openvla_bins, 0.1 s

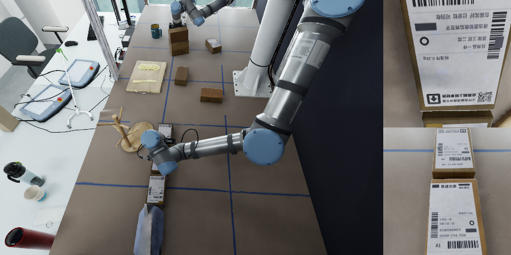R -114 -831 1697, 0 9 100, 100 4 -1, 88. L -159 76 1079, 2 10 99, -100 -4 2, 87. Camera 1003, 1 -57 -82

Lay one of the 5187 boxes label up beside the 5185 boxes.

128 128 128 128 128 128 255 128 128 128 128 128 128 255
